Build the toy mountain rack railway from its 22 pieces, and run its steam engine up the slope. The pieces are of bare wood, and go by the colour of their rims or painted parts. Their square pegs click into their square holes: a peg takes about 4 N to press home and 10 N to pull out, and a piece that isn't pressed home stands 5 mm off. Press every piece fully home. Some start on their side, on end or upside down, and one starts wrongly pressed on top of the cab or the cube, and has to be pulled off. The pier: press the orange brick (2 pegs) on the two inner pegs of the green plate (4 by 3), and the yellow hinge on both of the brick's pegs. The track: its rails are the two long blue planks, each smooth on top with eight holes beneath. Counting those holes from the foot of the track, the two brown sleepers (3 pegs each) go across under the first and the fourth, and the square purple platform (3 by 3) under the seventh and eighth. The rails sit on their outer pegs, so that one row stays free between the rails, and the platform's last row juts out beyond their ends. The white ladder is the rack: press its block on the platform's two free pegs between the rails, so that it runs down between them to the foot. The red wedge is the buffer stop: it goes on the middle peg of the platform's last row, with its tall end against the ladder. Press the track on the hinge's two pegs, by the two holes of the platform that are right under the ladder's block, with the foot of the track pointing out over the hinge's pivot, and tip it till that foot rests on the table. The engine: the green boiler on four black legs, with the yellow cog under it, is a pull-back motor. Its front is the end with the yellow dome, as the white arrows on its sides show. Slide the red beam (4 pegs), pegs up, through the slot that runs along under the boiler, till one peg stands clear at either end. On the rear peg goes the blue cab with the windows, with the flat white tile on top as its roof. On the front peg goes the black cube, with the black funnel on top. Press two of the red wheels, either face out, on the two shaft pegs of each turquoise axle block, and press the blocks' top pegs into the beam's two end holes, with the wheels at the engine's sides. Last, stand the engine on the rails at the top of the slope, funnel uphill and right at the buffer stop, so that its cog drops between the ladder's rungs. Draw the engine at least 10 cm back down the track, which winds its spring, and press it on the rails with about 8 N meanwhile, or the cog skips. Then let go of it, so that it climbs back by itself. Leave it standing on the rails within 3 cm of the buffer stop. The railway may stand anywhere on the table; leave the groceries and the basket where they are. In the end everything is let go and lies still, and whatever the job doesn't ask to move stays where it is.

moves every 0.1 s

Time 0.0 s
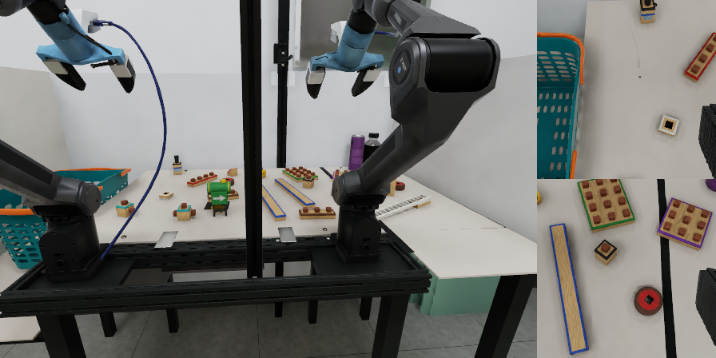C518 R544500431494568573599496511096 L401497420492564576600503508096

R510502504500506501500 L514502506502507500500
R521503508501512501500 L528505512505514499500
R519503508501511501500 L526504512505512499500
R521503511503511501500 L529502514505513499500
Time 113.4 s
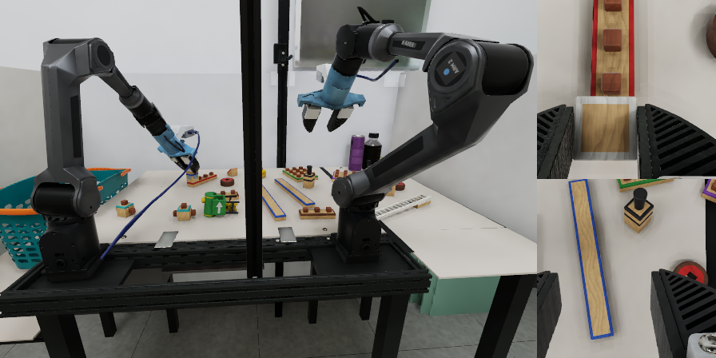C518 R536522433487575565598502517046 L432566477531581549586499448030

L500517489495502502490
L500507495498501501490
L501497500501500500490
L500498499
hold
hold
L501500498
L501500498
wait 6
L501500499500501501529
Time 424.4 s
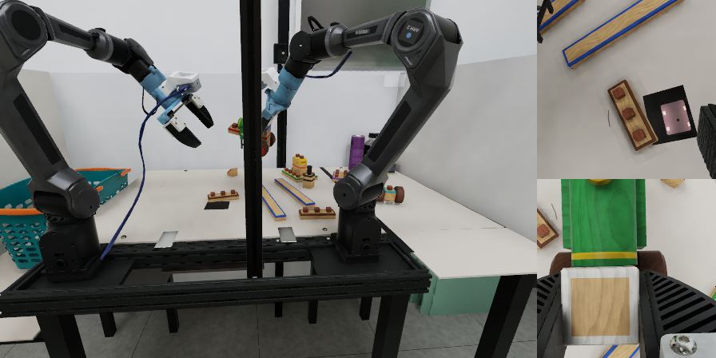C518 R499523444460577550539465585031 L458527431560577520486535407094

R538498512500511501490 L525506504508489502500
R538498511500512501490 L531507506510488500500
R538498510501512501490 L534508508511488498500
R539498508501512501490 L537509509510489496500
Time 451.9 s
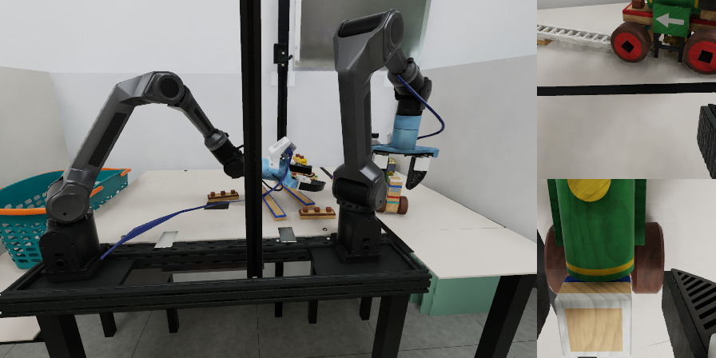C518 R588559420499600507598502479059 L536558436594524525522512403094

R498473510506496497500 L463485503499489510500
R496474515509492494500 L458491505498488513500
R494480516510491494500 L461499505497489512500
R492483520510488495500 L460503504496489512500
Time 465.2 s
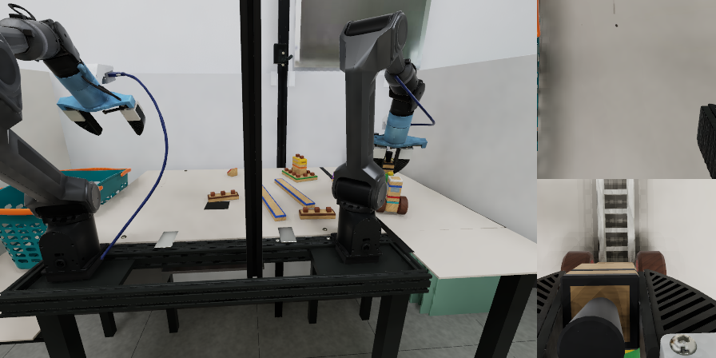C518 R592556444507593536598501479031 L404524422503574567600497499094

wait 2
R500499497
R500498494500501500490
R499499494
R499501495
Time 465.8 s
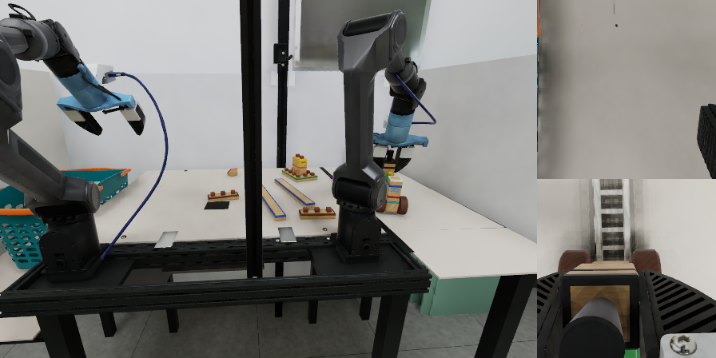C518 R592554444508593537598500478031 L404524422503574567600497499094

R499503496
R499504497
R498505498
R498505498
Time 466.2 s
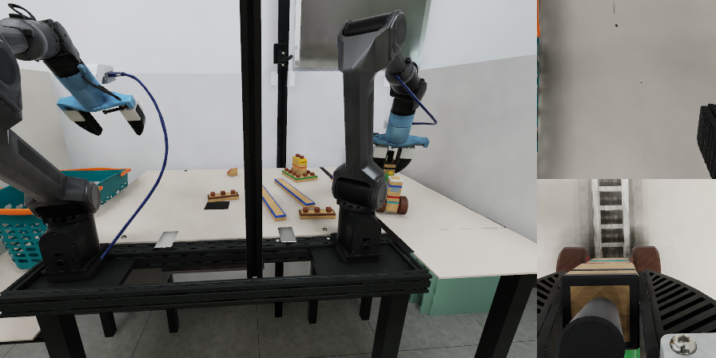C518 R592555443508593537598500478031 L404524422503574567600497499094

R498505499
R499505500
R499506500
R499507501
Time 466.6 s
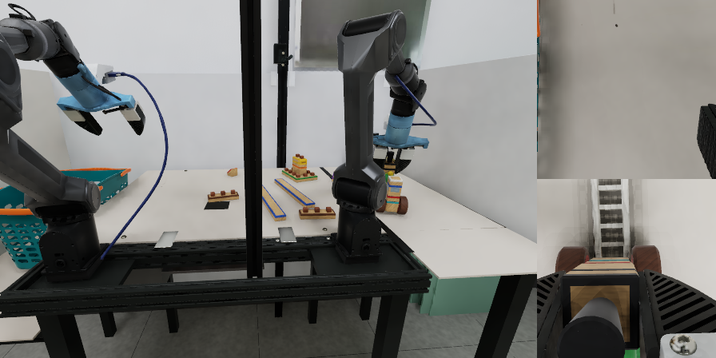C518 R592556443508593537598500478031 L404524422503574567600497499094

R499508501
R499507501
R498506500
R498506500
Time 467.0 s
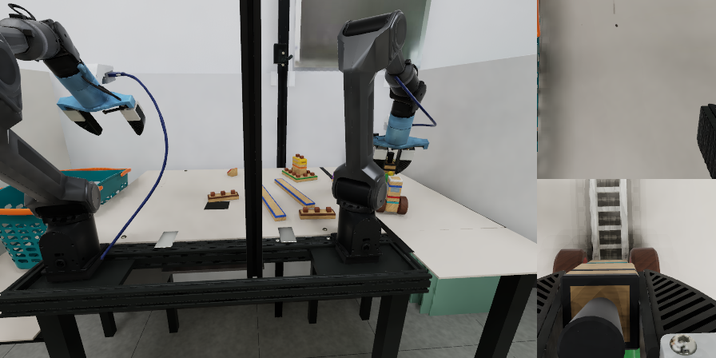C518 R593556443509592537598500478031 L404524422503574567600497499094

R497506500
R497506499
R498505499
R498505499
R498504499
R498503499
R499503498
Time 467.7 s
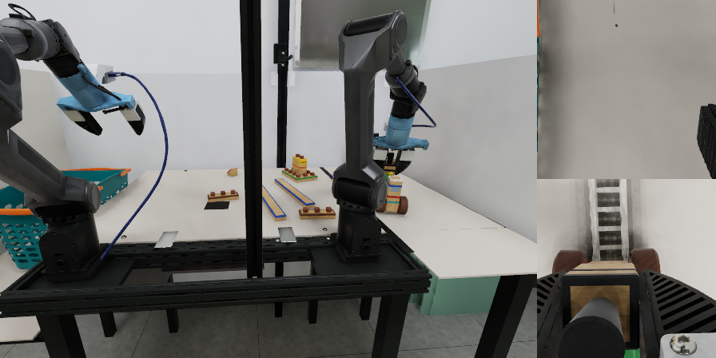C518 R593557444508592537597500478031 L404524422503574567600497499094

R499502498
R499502498
R499502499
R499502499
R499501499
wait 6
R500503502495499501490
R501506504491499503490
R499510503491500503490
R498516499494501503490
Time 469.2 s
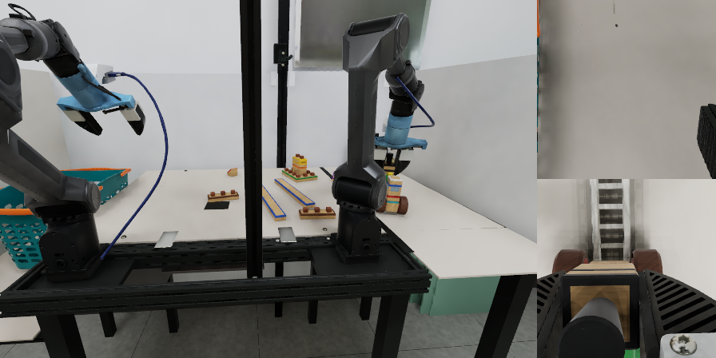C518 R593557445506595532598500479031 L404524422503574567600497499094

R496519495496501503490
R494522492497500504490
R494520493496500505490
R496518494495500506490
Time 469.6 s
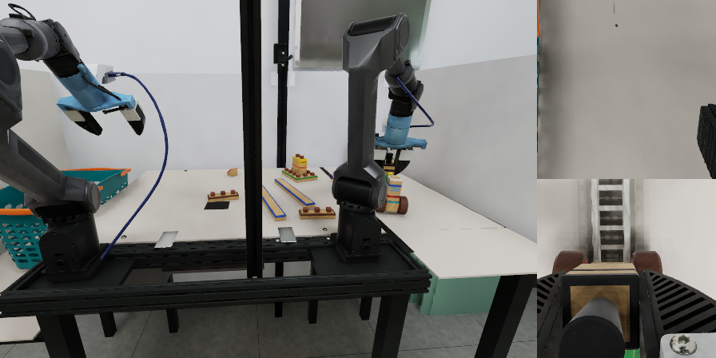C518 R593557445507595532598500480031 L404524422503574567600497499094

R495517494494501505490
R493518494492501504490
R493518493493501502490
R494518493495501501490
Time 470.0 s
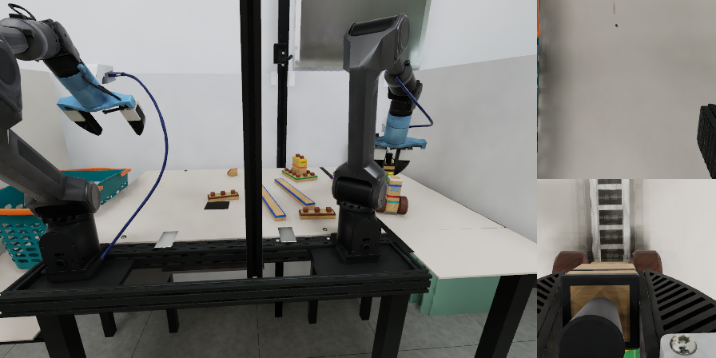C518 R593557445507595530598499479031 L404524422503574567600497499094

R494518492496500503490
R496517493497501505490
R496517493497501505490
R495517493497501504490
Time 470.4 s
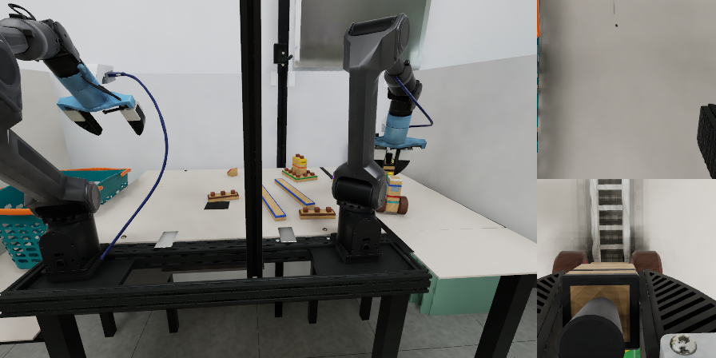C518 R593557445507595531598499480031 L404524422503574567600497499094

R499509497499501502490
R503501501501501500490
R502503500
R501508499
R501508499
R501508499
R501508499
R501508499
R501508499
R501508499
R501508499
R501508499
R501508499
R501508499
R501508499
R498497507
R495486514500500501490
R497489510
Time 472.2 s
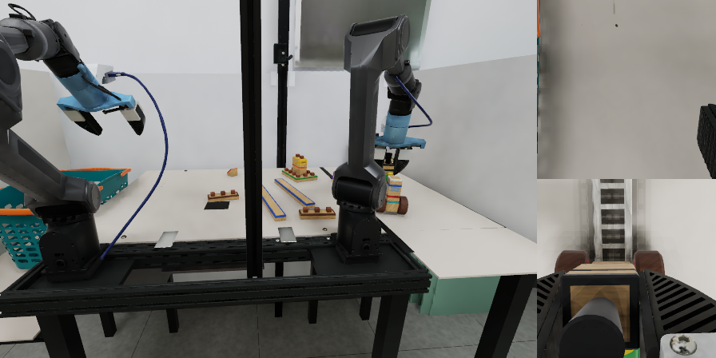C518 R592557445506596529598500480031 L404524422503574567600497499094

R499493506
R503494502503502500490
R504495499503502499490
R504497498503502499490
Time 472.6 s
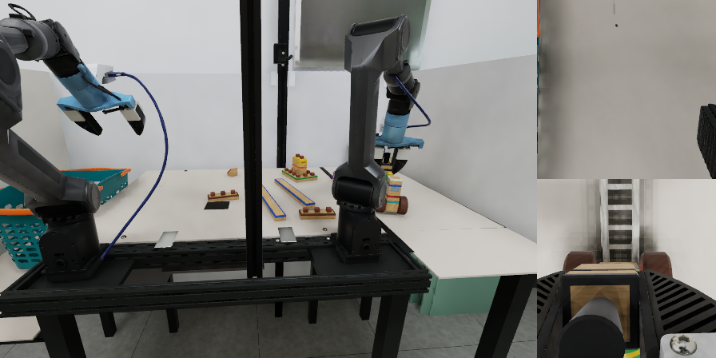C518 R591557446505596528598501480031 L404524422503574567600497499094

R504497498503502499490
R504497499
R504497499
R503497499
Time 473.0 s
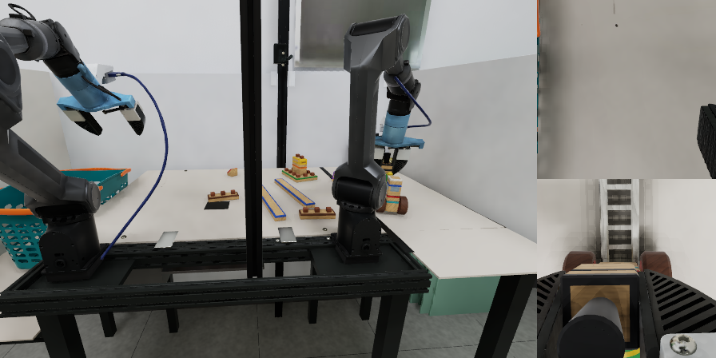C518 R591557446505595529598501480031 L404524422503574567600497499094

R503497499
R504497499
R503497500
R502497501
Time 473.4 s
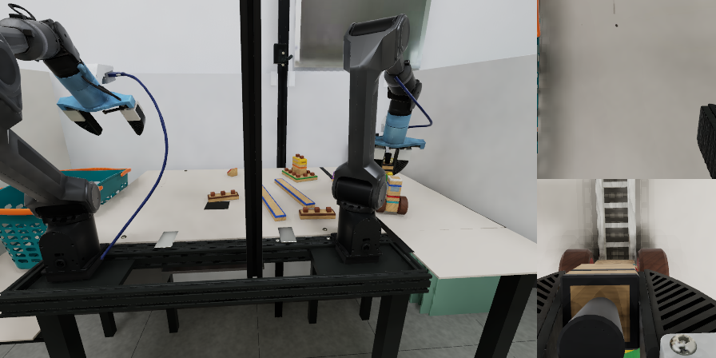C518 R592557445505595530598501479031 L404524422503574567600497499094

R502498501
R502498501
R501498501
R501498502
R501498502
R501498502
R501498502
R500498502
R500498502
R501498502
R500498501
R500499501
R500499501
R500498499
R500497496502500500490
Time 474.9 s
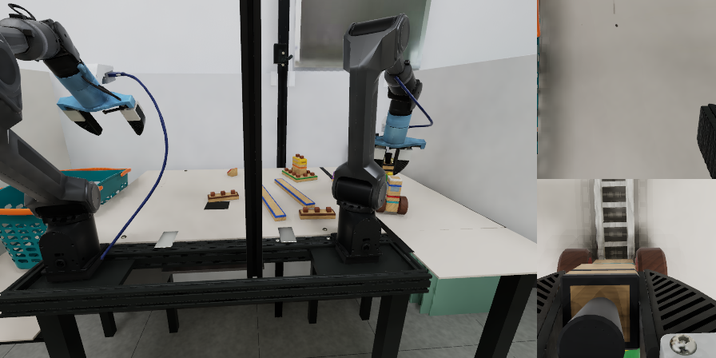C518 R592557445506595530598501478031 L404524422503574567600497499094

R501498495
R501500496
R501502498
R500503499
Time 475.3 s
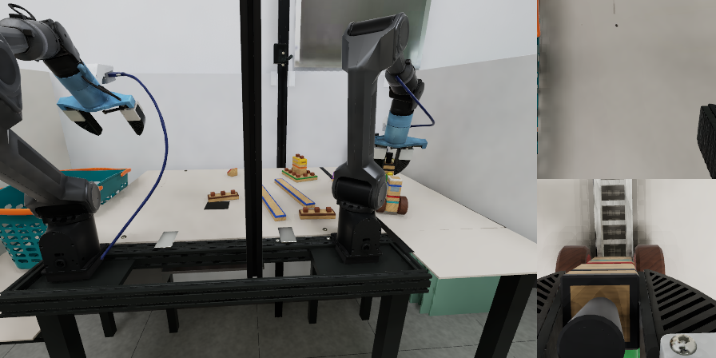C518 R592557444506595531598501479031 L404524422503574567600497499094

R500503499
R500504499
R500504499
R501505500
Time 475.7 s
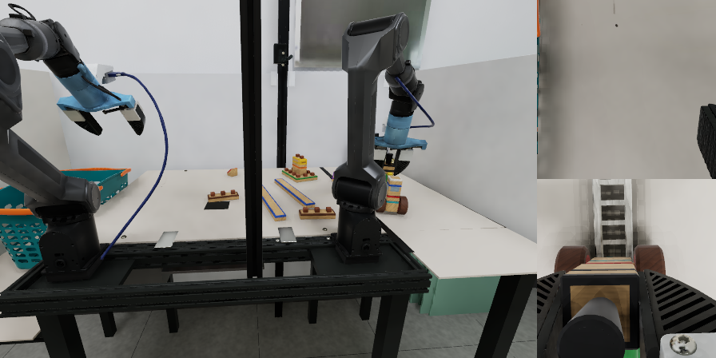C518 R592557444506595532598501479031 L404524422503574567600497499094

R501505500
R500506501
R500506500
R500506500
R500506500
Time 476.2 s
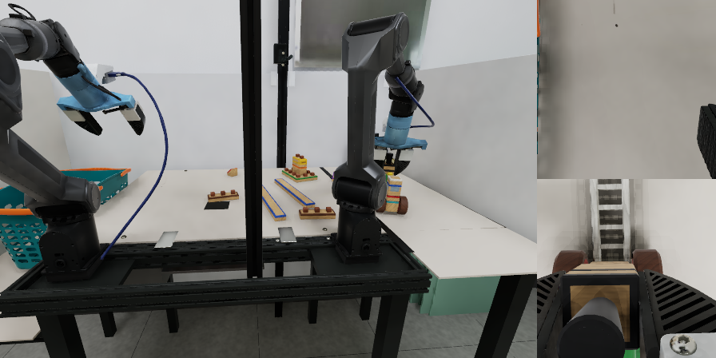C518 R593557445507594533598500478031 L404524422503574567600497499094

R499506499
R498506498
R498506498
R498506498
R499506498
R499505498
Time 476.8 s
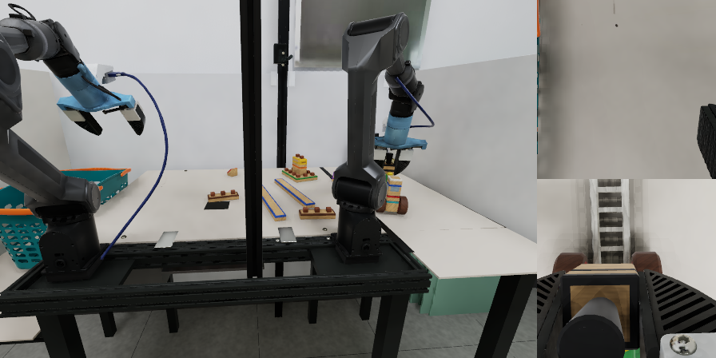C518 R593557445507594533598500479031 L404524422503574567600497499094

R499505498
R499505498
R499504498
R499504498
R499504498
R499504498
R499505498
R499504498
R499504498
R499500500
R500495503
R497494500
R494492497
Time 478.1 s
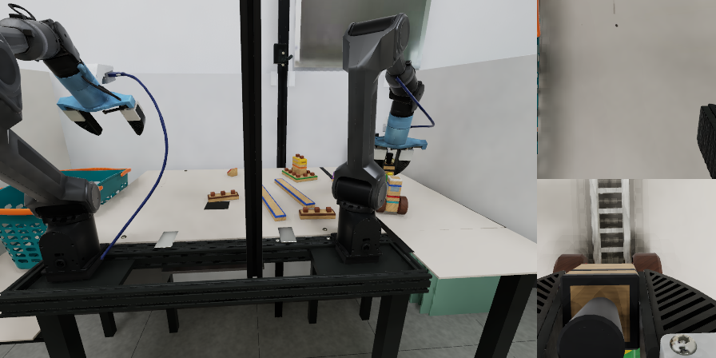C518 R593557445506594533598501478031 L404524422503574567600497499094

R495493496
R495494497
R496494498
R498495497
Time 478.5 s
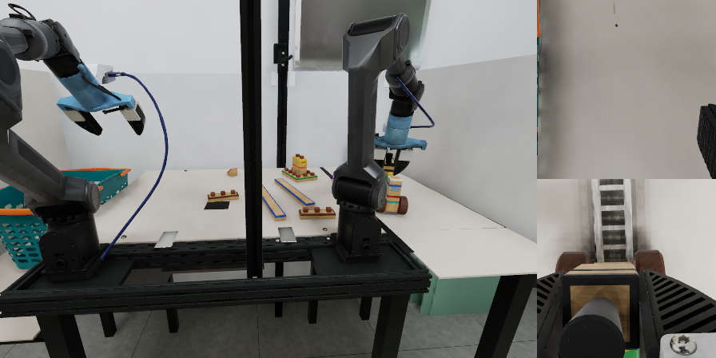C518 R592557445506594532597502478031 L404524422503574567600497499094

R500496495
R500497495
R499497495
R499498495
R499499496
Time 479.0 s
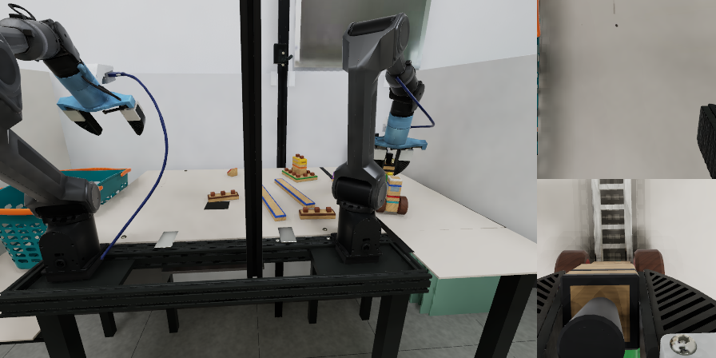C518 R592557445506594532598502478031 L404524422503574567600497499094

R499499496
R499500496
R499501497
R500502498
R500503498
R500505498
R500504498
R499504498
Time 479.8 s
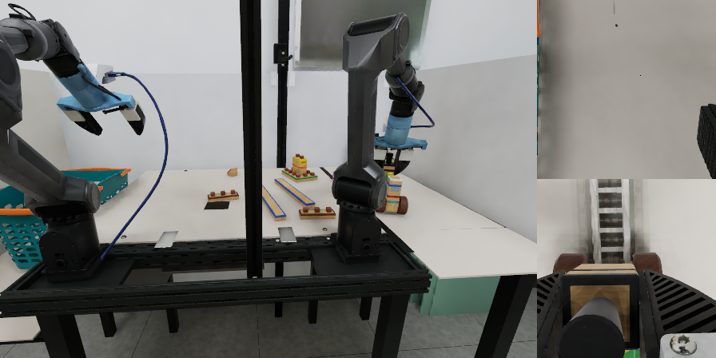C518 R593557445506594533598501478031 L404524422503574567600497499094

R498504497
R498504497
R498504497
R498504497
R498504497
R499504497
R498504497
R498504497
R498504497
R498505497
R498504497
R499499500500499500490
R500494502501500500490
R497492503499499500490
R494490504
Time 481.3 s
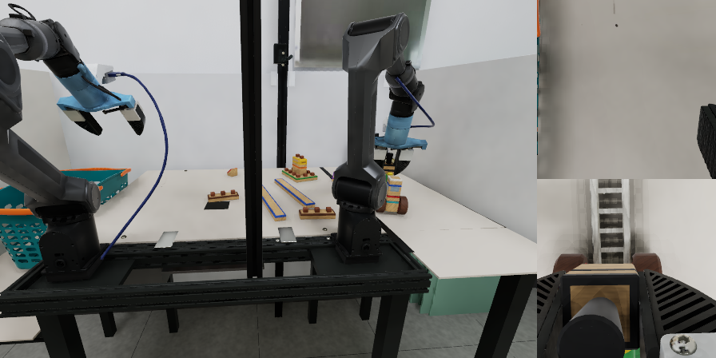C518 R593557445506594533598501479031 L404524422503574567600497499094

R496492503
R498494502499500500490
R502495500
R503495499
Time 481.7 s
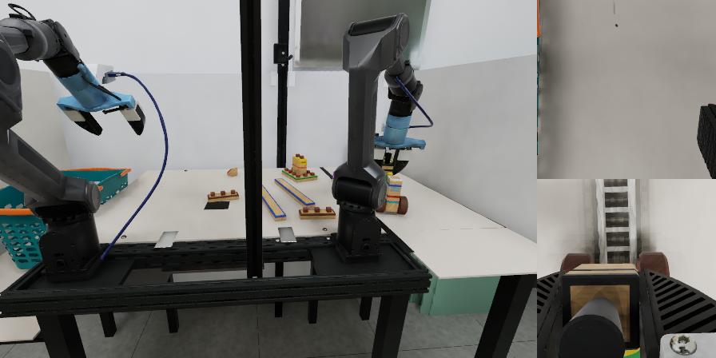C518 R592557445505595532598502478031 L404524422503574567600497499094

R503495499
R501495500
R502495500
R502495500
R502495500
R502496500
R501496500
R501496500
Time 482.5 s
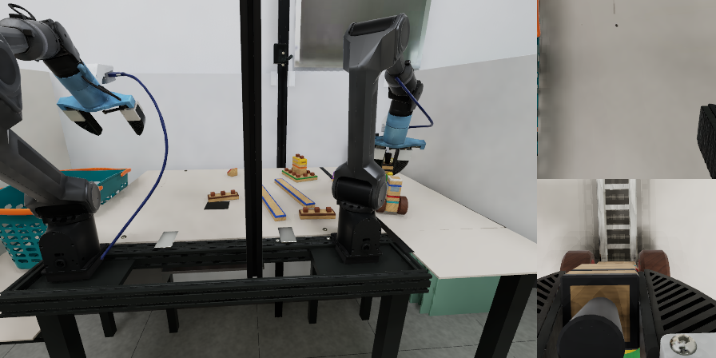C518 R591557445505595531598502479031 L404524422503574567600497499094

R502496501
R502496501
R502497502
R501498501
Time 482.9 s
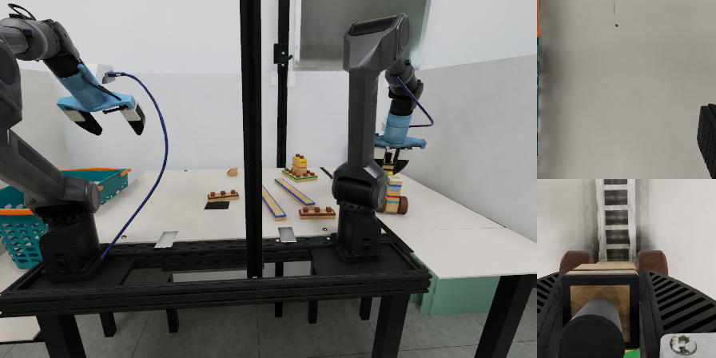C518 R592557445505595531598502479031 L404524422503574567600497499094

R501498501
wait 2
R500498497
R500498494
R500498493
R498501493
R497504494
